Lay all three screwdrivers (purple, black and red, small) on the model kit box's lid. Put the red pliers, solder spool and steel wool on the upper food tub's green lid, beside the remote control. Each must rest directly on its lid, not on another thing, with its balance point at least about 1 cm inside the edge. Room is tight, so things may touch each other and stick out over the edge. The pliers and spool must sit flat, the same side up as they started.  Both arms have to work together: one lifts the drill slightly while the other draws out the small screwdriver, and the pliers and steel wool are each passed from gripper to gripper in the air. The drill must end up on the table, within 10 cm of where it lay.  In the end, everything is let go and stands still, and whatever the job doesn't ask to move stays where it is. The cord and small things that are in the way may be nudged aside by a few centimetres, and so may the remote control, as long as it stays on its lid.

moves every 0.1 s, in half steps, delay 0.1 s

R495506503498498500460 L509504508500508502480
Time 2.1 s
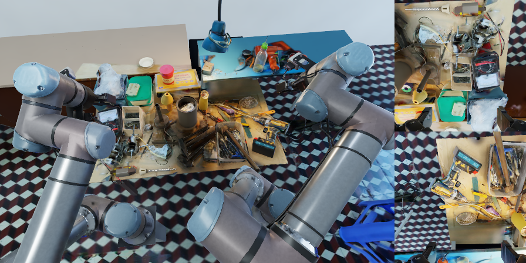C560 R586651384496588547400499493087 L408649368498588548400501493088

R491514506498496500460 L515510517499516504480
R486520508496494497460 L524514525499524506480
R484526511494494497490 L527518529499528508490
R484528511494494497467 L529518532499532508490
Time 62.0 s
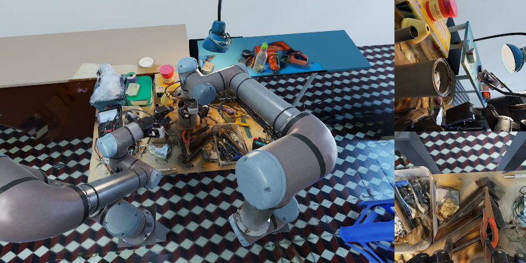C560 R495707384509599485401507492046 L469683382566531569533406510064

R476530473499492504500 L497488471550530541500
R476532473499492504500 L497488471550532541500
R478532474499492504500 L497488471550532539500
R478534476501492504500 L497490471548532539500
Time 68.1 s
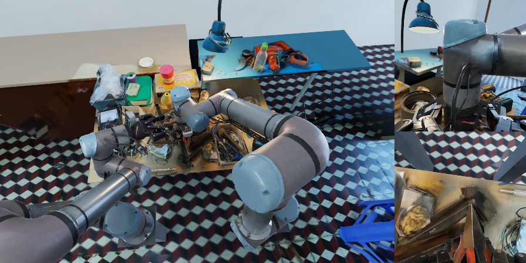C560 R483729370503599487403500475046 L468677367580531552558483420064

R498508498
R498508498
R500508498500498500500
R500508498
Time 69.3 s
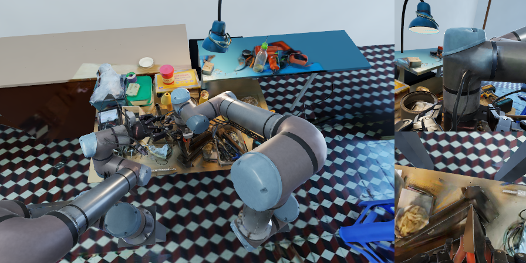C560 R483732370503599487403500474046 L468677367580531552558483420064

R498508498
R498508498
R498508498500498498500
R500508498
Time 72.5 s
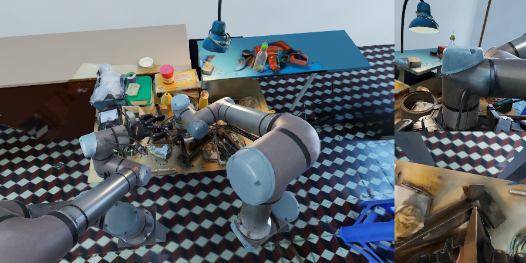C560 R483739369504599487404500471046 L468677367580531552558483420064

R500506500
hold
hold
hold
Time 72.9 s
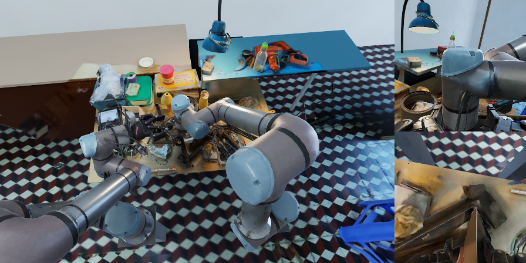C560 R483740369504599487404500471046 L468677367580531552558483420064

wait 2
R500498500500500500460
R500498500500500500460
R500498500500500500460
hold
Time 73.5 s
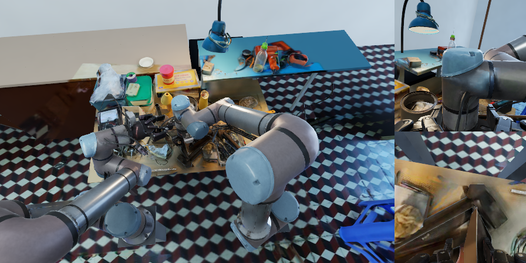C560 R483740369504599487404500471038 L468677367580531552558483420064

R500498500500500500469
R500498500500500500473
R500498500500500500473
R498500500500500500473
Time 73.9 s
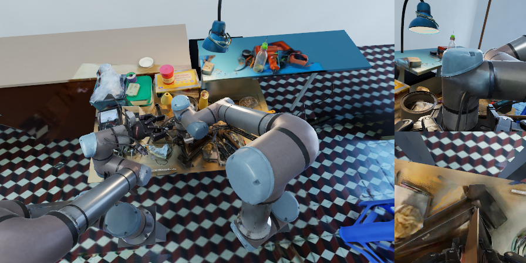C560 R483740369504599487404500471027 L468677367580531552558483420064

R498500500
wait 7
R500478500
R500456498
R501456496
R503462496
R503476496
R502488498
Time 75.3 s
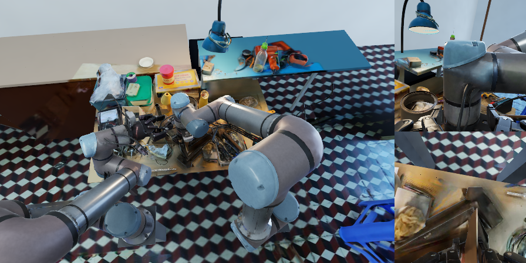C560 R483736368504599487404500471026 L468677367580531552558483420064

R502494498
R502496500
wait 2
R502486498500498502490
R502474498501496504490
R502464498501494506490
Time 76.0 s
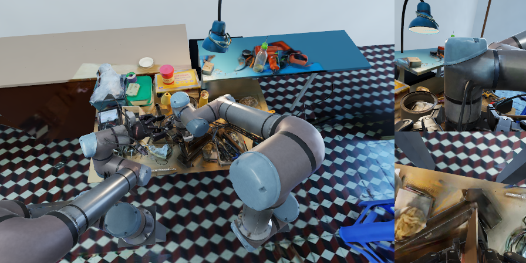C560 R483735368504599487404500471026 L468677367580531552558483420064

R502456498503492507490
R502456498503492507490
R502454502507482516490
R501452506510472526490
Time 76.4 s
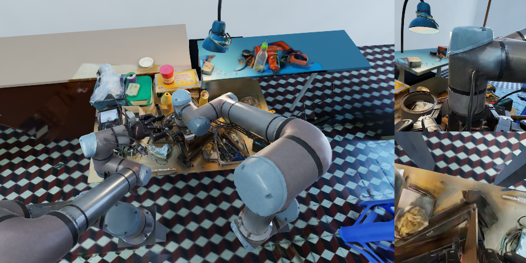C560 R483731368502599487405498469026 L468677367580531552558483420064

R503456509514464535490
R502460511517458542490
R504462513519454544490
R506466513519452544490
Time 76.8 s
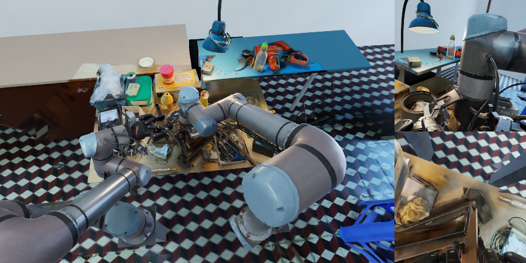C560 R483724369490599492411487456026 L468677367580531552558483420064

R507466516519452544490
R507468516518452546490
R509468516518452546490
R509468516520452546490
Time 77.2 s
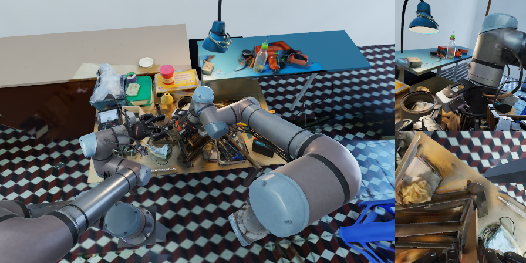C560 R484720371473596496426476438026 L468677367580531552558483420064

R511468516520452546490
R511470516520452546490
R513470517520452546490 L504502503
R513470517518452546490 L507502505
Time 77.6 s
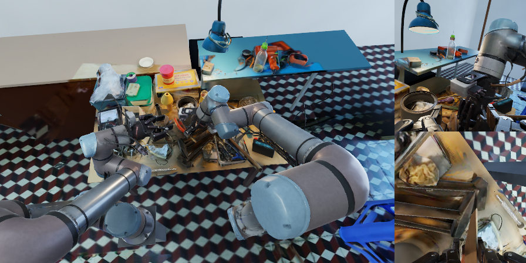C560 R485716373455589496445469422026 L468677367580531552558483420064

R513470517518452546490 L514506511
R514470515518452546490 L524508516
R516470515518452546490 L529508521
R516470515518452548490 L532510524
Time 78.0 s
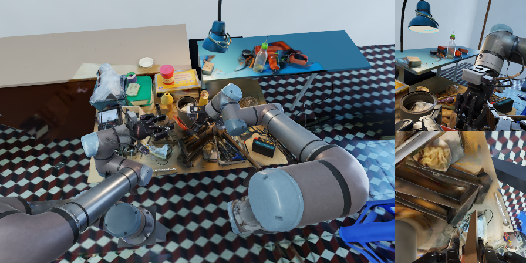C560 R486713375440580491469467411026 L469677368580531552558483420064

R515470517518452548490 L534510526498500500500
R515468519520452548490 L536510527
R515468519520454548490 L536510527
R515468519520454546490 L536510527
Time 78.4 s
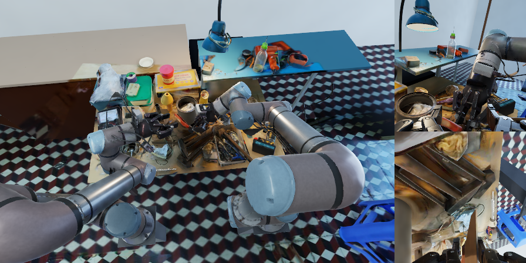C560 R488709377428568483494470405026 L473679371580532551558483420064

R512476514514466535490 L527508519
R512478514514466535490 L527508519498500498500
R512478512513468533490 L525508519
R510480512511470528490 L524506516
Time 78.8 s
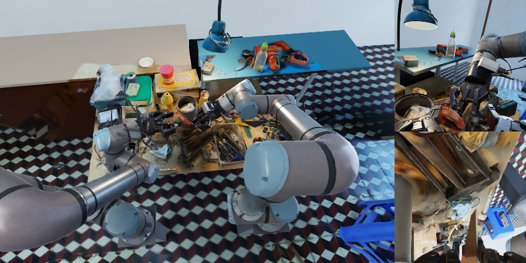C560 R489706379421556475515478404026 L476680374580532551558482420064

R510480510511472528490 L524506516
R510482510511472528490 L522506516
R510482510509472528490 L522506516
R509486508508476524490 L518504513
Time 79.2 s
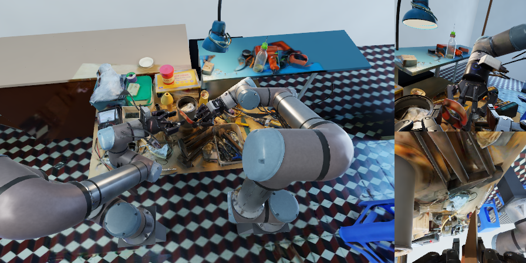C560 R490703380419548467529485406026 L479681375580532551558482421064

R509486508508478522490 L518504513
R507488507507480519490 L516504511
R507488507507482519490 L516504511
R507488507507482517490 L514504511
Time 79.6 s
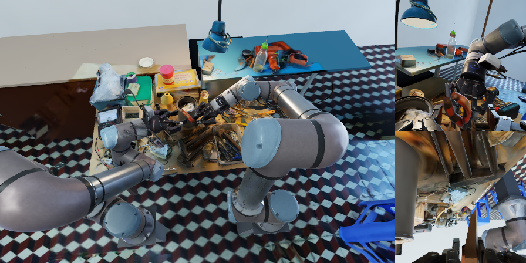C560 R491702381418542461539492408026 L481682377580532551558482421064

R507490505505484515490 L513504508
R507492505506486513490 L511502508
R506494503504490511490 L511502506
R504496501503492507490 L511502506
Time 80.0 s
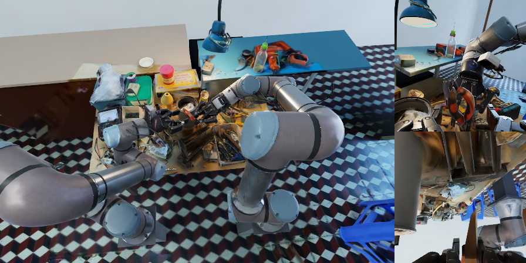C560 R492700382418537456546497411026 L483682378580532551558482421064

R504498501501494504490 L509502506
L509502506
L509500506
L507500505
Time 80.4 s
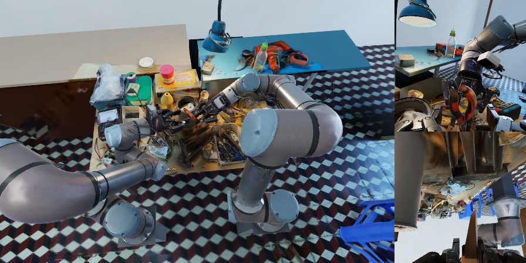C560 R492700382418536455548499412026 L484683379580532551558482421064

R502500500500498502490 L507500505
L507500505
L507502505
R500498500502498502490 L507502505
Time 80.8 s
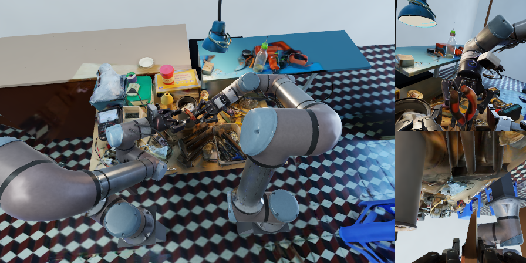C560 R493700382419535454549499413026 L484683379580532551558482421064

L507502505
L507500505
L508500503
L508500503
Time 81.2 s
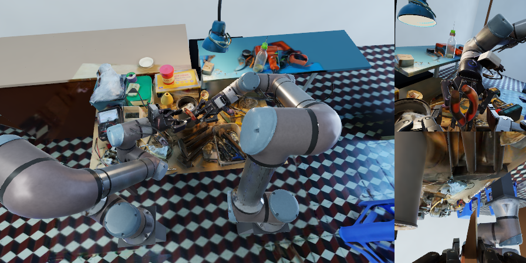C560 R493700382419535453550500413026 L485683380580532551558482421064

L506500503
L504500503
hold
hold
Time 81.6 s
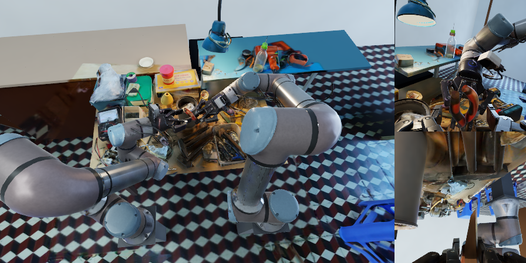C560 R493699382419535453550500413026 L486684380580531551558482421064

hold
L506500503
L509502506498500500500
L511502506
L511504508498498500500
L511504508
L511504508
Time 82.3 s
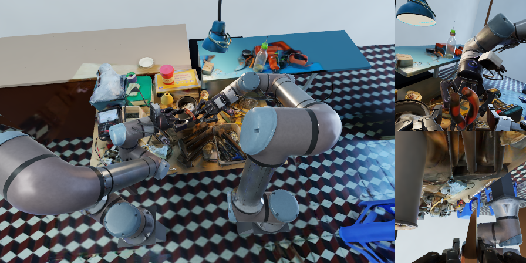C560 R493699382419535454550500413026 L487684381580532551558481421064

L511504506498498500500
L509504506
L509504506
L507502505
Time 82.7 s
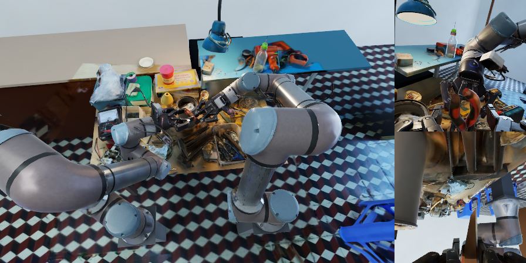C560 R493700382419535453550500413026 L488684382580532551559480421064

L508502503
L508502503498498498500
L508502503
L508502503
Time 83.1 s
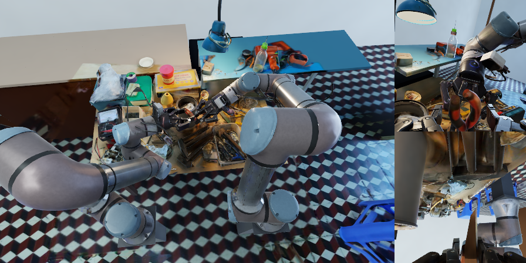C560 R493700382419535453550500413026 L489685382579532552559480422064

L505502505
L505502505
L505502505
L508502503
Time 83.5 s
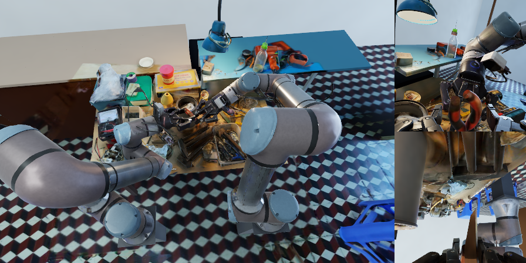C560 R493699382419535454550500413026 L490685383579532552559479422064

L506502503
L504502503
hold
hold
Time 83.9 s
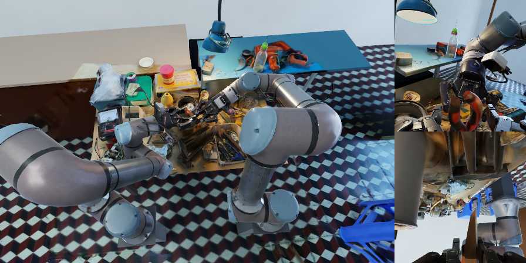C560 R493699382419535453550500413026 L491685383579531552559479422064

hold
hold
L500500500500498500460
L500500498500498500460
L500500498500498500460
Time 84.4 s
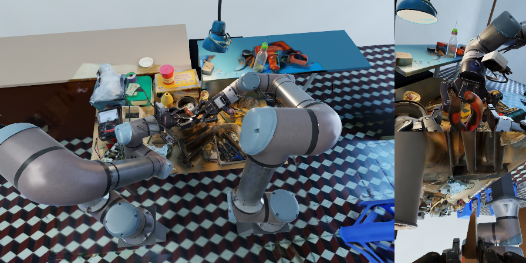C560 R493699382419535453550500413026 L491685383579531552559479422064

hold
L500498498500500500460
L498500498500500500460
L498500500500500500460
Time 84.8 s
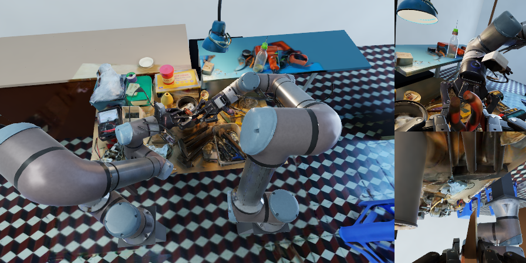C560 R493699382419535454550500413026 L491685383579532553560479423043

L498500500500500500460
hold
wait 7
R502502500500500500540
R502502500500500500540
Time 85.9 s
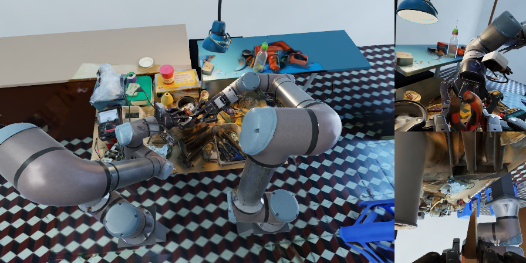C560 R493699382419535453550500413026 L491685383579532553560479423043

R502502500500500500540
R502502500500500500540
R500500500500500500540
R500500500500500500538
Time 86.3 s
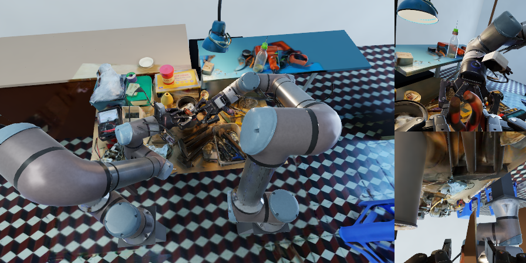C560 R493700382419535453550500413056 L491685383579532553560479423043

R500500500500500500524
R500500500500500500522
R500500500500500500512
hold
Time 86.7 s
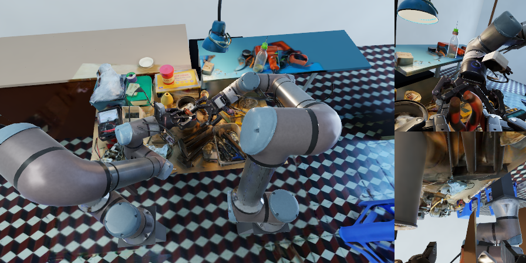C560 R493700382419535453550500413087 L491685383579532553560479423043

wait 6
R509496506 L491494494
R517494509 L482490489
R526490515 L473486483
R531488518 L467482480498498500490
R535486520 L465480478
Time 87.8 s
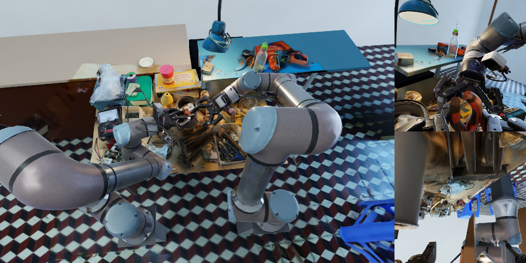C560 R494699383419535453550500413087 L489684382579532553560479423043

R529488517 L471484481
R531490520503500496500 L466486486493494495490
R531494520503500494500 L463488493489492492490
R527496519503500494500 L466490496490490490490
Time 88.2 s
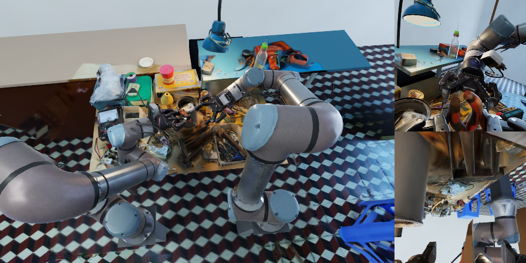C560 R498698385419535453550500413087 L486682380579532553560478423043

R529502519506500491500 L464494506484486487490
R529506521508500487500 L463496512479482482490
R528508523509500485500 L465498516477480480490
R530510524511500482500 L464500522474476477490
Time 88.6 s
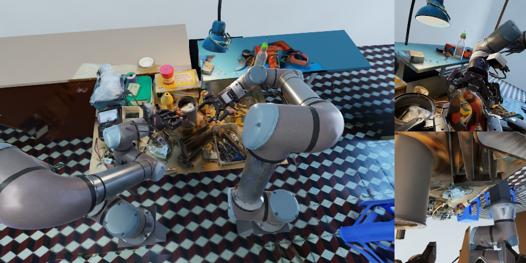C560 R501698387420538454550500413087 L481681380577531555563471428043

R530514526512500480500 L463502526470474474490
R528514523511500482500 L465504524472476477490
R528516525512500480500 L465504526472476477490
R528516525514500480500 L463504528470476476490
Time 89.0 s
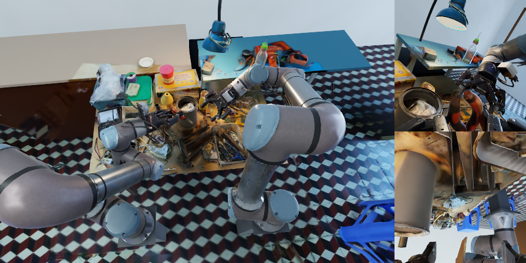C560 R505700390423547456550500413087 L476681383575530559566456439043

R526516523512500480500 L467504527473478479490
R528516525514500480500 L465502528472476477490
R528518525514500478500 L465504528472474477490
R526516523512500480500 L467504527474476477490
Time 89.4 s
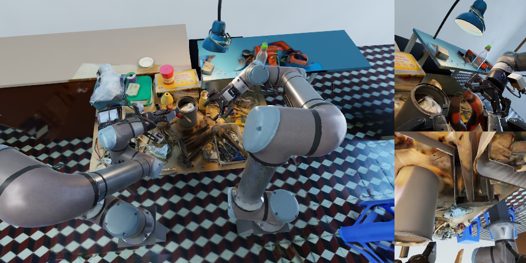C560 R508702393427554458550500413087 L473682386572531562567445450043

R526516523512500480500 L467504529472474477490
R526518523514500478500 L465504528472474477490
R524516523512500480500 L467504527474476477490
R526516523514500480500 L465504528472476477490
